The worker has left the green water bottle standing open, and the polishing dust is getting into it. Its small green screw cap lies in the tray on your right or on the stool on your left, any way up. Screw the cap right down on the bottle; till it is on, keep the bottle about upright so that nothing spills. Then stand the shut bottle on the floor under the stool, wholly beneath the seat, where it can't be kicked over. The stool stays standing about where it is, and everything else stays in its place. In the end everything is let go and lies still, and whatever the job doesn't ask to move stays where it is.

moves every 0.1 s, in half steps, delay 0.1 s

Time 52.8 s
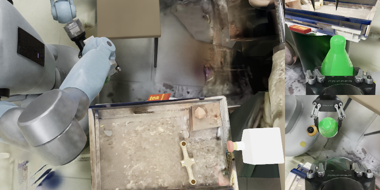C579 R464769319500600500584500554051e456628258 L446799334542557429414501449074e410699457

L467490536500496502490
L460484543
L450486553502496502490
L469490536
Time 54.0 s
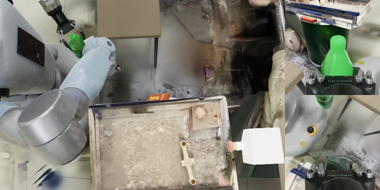C579 R464769319500600500584500554051e456628258 L426794363547558434419500442074e369677460

L492518582502486500490
L494514556502490500490
L496518554502490502490
L497518562500488502490
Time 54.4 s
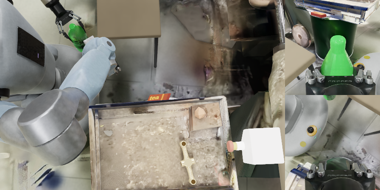C579 R464769319500600500584500554051e456628258 L425797374552558437423500437074e366673459

L496526582502486500490
L495538576502484500490
L498548570502482500490
L499542548502488500490
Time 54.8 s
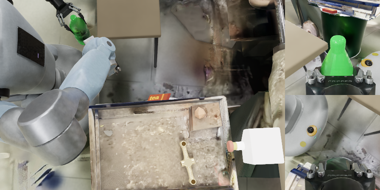C579 R464769319500600500584500554051e456628258 L425803388558558443430500429074e369675459

L503548537500488500490
L507560533500486500490
L504570531500486500490
L504572529500486500490
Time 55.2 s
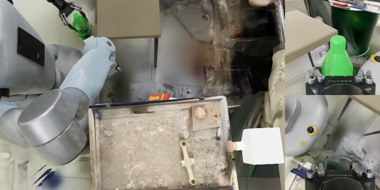C579 R464769319500600500584500554051e456628258 L428813394565557449438501422074e380685461

L499576522502488500490
L499578522502486500490
L497554518498490500490
L499560522498488500490e447554490
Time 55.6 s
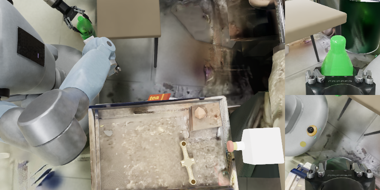C579 R464769319500600500584500554051e456628258 L429826396568557453443501418074e386699461

L502570527500484498490
L504578529500482498490e440572479
L502578531502482500490
L505574533502484498490
